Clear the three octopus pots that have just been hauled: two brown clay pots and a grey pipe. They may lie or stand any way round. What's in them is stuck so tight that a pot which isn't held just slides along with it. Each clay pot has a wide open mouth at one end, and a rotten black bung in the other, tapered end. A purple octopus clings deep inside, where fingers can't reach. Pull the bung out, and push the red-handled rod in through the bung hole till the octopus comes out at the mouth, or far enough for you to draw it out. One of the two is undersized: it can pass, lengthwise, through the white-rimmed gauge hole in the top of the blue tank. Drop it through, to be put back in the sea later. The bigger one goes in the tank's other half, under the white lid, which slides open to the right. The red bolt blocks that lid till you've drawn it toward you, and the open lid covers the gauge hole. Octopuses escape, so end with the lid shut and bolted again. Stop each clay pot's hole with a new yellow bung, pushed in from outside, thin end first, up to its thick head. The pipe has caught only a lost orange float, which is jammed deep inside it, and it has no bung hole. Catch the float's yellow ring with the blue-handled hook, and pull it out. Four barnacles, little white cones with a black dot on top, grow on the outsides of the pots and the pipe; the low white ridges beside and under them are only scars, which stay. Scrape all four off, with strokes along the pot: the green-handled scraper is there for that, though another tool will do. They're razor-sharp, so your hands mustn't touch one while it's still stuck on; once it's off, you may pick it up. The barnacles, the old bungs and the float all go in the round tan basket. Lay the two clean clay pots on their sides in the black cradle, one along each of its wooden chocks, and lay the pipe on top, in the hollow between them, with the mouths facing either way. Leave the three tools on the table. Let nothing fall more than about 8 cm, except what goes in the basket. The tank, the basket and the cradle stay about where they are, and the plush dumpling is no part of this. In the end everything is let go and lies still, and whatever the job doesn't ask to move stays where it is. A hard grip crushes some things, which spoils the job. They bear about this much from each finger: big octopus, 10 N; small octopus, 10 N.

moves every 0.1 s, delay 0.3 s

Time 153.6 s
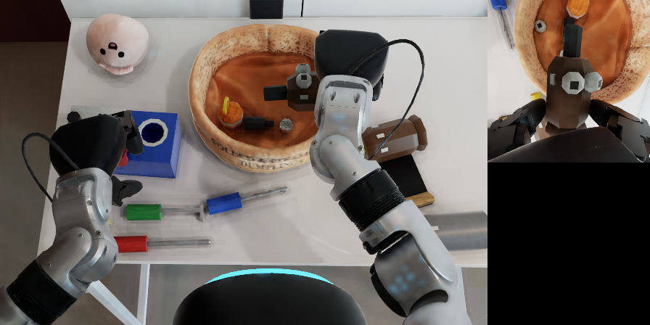C566 R525684358495599510492490599048e541660292 L462689332532594510500490599035e433663271

L507503493503496500500
L506503493503496501500
L506502493503496501500
L506502493503496501500
L505502494503497500500
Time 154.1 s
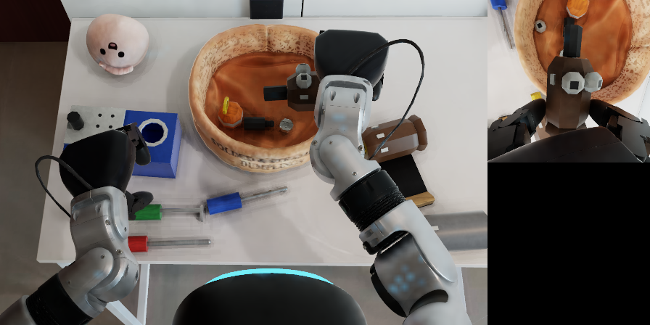C566 R525684358495599510492490599048e541660292 L464690329531594515493486599035e435667270

L504502496
L502501497
L502500498
L502500499
hold
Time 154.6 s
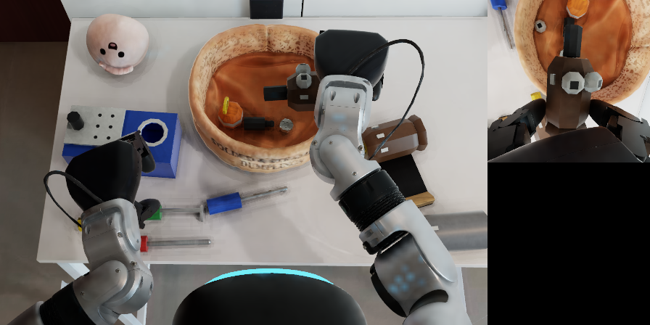C566 R525684358495599510492490599048e541660292 L466690327531593519489484598035e437669269

hold
hold
hold
hold
hold
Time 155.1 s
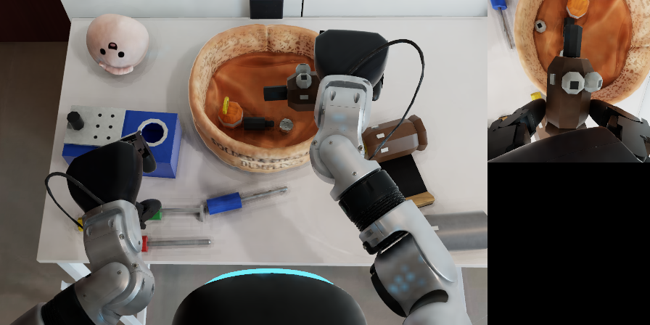C566 R525684358495599510492490599048e541660292 L466690327530593520489483598035e437669269

L514507500
L527513500
L526514501
L525515501500498502500
L528517502
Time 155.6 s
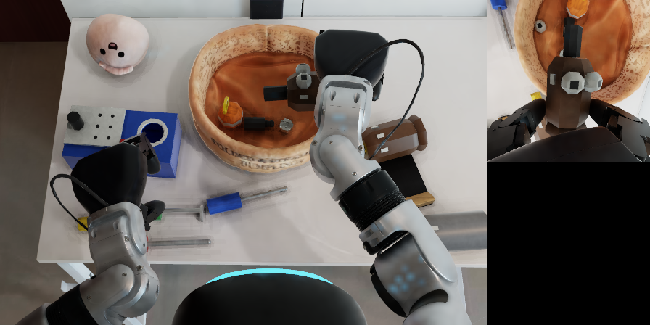C566 R525684358495599510492490599048e541660292 L470691326531593519489483598035e439670270

L535519502
L522515502
L516520502e525513491
L514527503500499502500e526513485
L512529504
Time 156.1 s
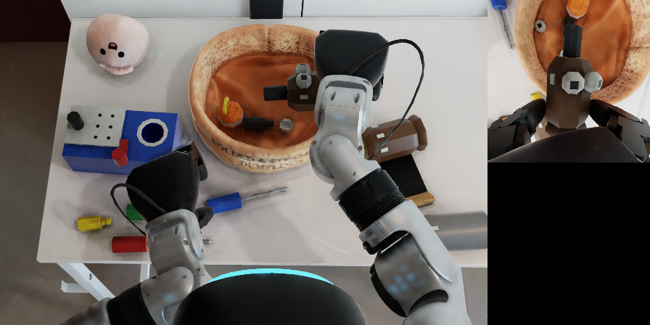C566 R525684358495599510492490599048e541660292 L484698326532593520488484598035e452676273

L504526505
L502516503
L505509500
L504503499500501499476
L504503498499501499476
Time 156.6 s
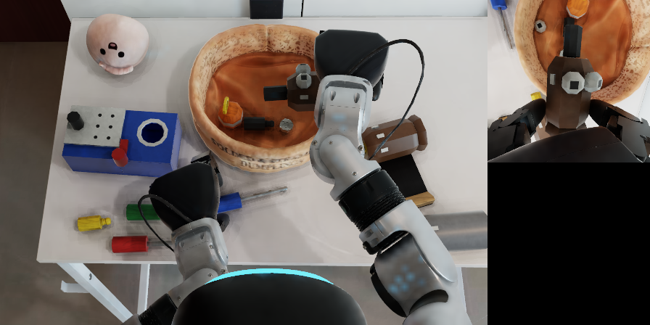C566 R525684358495599510492490599048e541660292 L487709328528594521486482597035e460680268

L504502498499501499482
L505501498499501499491
L505501498499501499491
L504501499499501499491
L502501499
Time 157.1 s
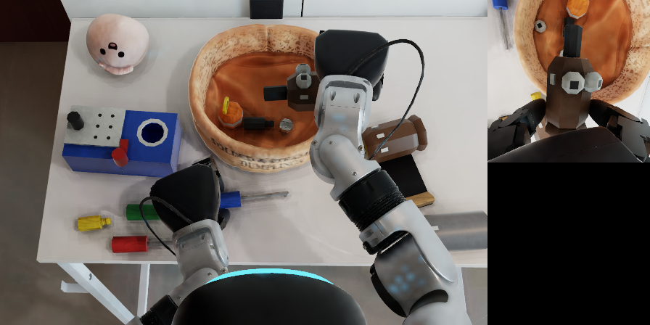C566 R525684358495599510492490599048e541660292 L487710328528594522486482597022e461680268

L502501499
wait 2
L499489498
L498477497
L496460502501502500490
L493448509503503501490
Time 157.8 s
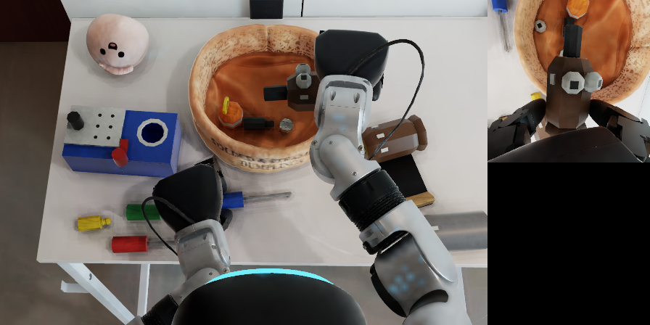C566 R525684358495599510492490599048e541660292 L488710327529593520486483598021e460680269

L494444517503505500490
L496444522502505499490e487472535
L496447530501505499490
L494448538502504499490
L492453547502505499490
